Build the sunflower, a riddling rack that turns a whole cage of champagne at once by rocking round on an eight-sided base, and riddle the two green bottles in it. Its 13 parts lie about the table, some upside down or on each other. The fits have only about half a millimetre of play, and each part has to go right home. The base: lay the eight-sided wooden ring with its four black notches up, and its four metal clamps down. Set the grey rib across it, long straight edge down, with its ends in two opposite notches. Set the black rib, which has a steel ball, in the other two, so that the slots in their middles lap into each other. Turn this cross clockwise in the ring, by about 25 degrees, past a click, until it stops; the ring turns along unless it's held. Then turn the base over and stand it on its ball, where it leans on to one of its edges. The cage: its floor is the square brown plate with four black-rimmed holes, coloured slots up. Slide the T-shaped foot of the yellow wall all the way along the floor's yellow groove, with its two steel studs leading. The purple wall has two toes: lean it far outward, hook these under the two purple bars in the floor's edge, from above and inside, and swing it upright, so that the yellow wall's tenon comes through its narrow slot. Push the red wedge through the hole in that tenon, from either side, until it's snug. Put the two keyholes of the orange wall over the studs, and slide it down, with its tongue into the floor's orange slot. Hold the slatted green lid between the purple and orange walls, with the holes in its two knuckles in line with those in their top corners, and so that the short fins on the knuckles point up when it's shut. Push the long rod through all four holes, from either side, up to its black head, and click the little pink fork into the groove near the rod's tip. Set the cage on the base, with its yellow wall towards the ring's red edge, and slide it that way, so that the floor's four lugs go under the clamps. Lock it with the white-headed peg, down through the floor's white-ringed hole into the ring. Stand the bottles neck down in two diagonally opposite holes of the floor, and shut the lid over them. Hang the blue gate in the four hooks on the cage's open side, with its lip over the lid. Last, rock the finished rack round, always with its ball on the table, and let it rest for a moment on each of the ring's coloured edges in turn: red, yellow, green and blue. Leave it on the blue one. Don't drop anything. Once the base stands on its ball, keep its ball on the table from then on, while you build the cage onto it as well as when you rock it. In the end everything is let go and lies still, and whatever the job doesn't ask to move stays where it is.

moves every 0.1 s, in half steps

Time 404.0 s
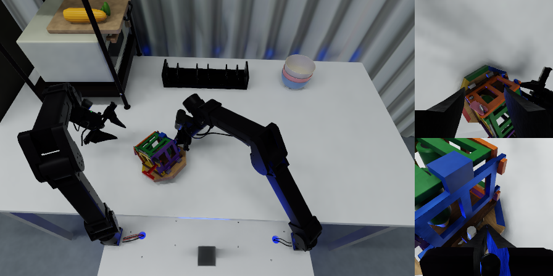C556 R469701376433573484498519598000 L425680376557580516563444554050

hold
hold
hold
hold
hold
hold
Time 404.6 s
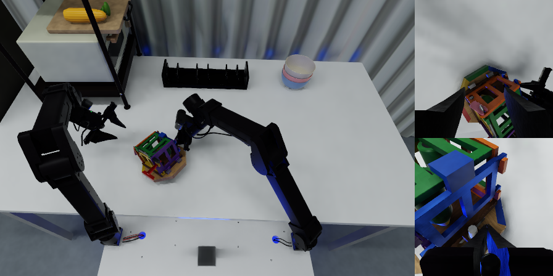C556 R470700376433573484498520598000 L425680376557580516563444554050

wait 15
R499508504500496498500
R497518508500492498500
R499524506498492500500
R504530499494496501500
R502522500493500507500
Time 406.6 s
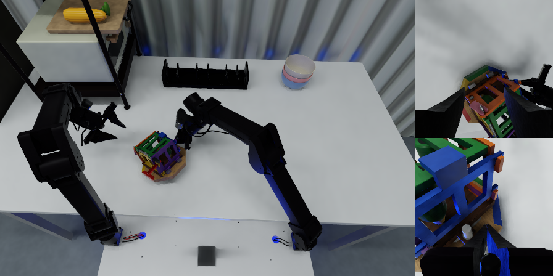C556 R469702377433572481494520598000 L425680376557580516563444554050

R502520502492500511500
R502516502492502513500
R503512504492502513500
R503514504492502511500
R504516501492502511500
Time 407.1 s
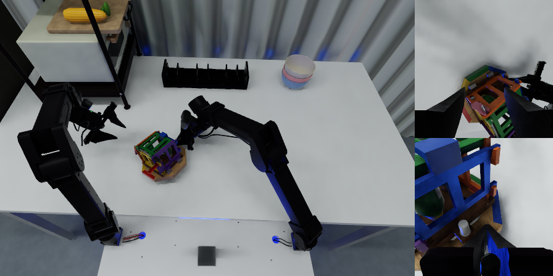C556 R470704377425563477491526596000 L425680376557580516563444554050

R504518501492502511500
R504518501492502511500
R502508500493502509500
R500500500497500505500
R498488500
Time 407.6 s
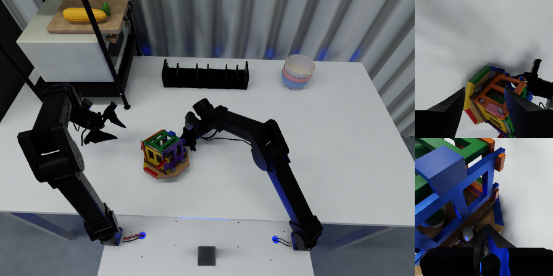C556 R471706378422557475491529595000 L425680376557580516563444554050

R498480500
R500486498
R500494498
hold
hold
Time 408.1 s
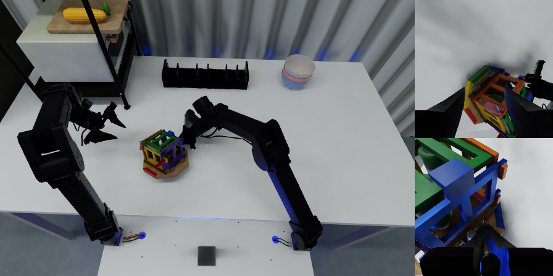C556 R471703378421557475491529595000 L425680376557580516563444554050

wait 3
R517492504
R534480509
R548464507
R555456504
R547458491500500500540
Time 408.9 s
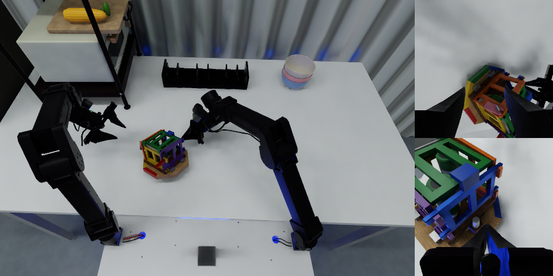C556 R479696379421556476491529595005 L425680376557580516563444554050

R538464482498500500540
R528474482498500500540
R522480487498500498520
R521482489500500498507
R522480487
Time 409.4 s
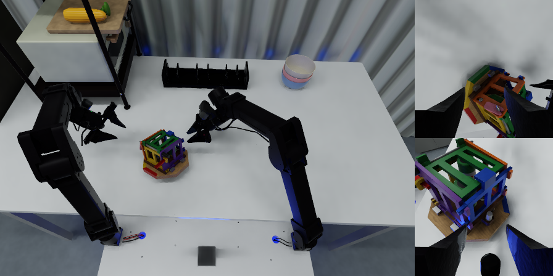C556 R485689376421556475491529595049 L425680376557580516563444554050

R525478488
R525478490
R525480488
R522480487
R515488490
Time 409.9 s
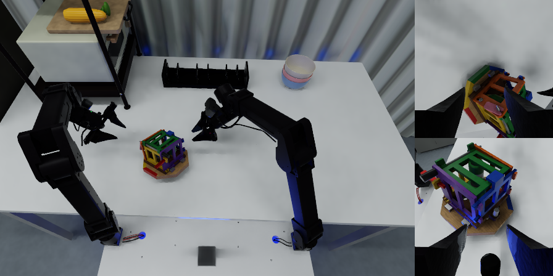C556 R489683375421557476491528595049 L425680376557580516563444554050

R507498495
R504504497
R504504497
R504504497
R502504498
hold
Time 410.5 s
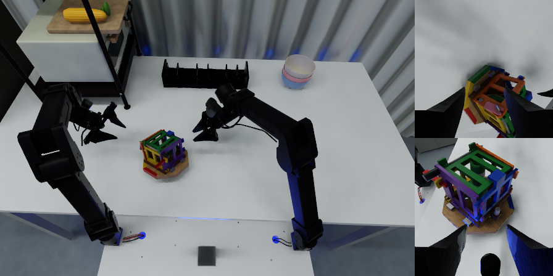C556 R490683374421557476491529595049 L425680376557580516563444554050

hold
hold
hold
hold
hold
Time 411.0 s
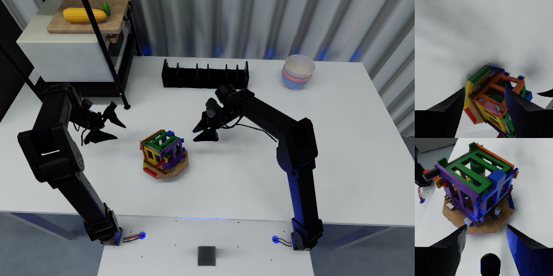C556 R490684374421557475491529595049 L425680376557580516563444554050

hold
hold
hold
hold
hold
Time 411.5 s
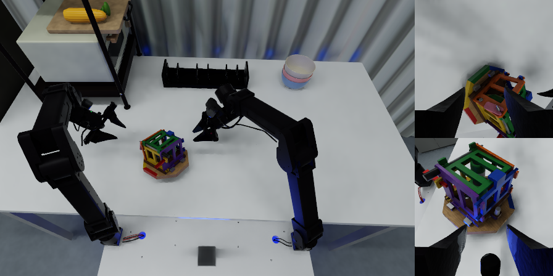C556 R490684374421557475491529595049 L425680376557580516563444554050

done
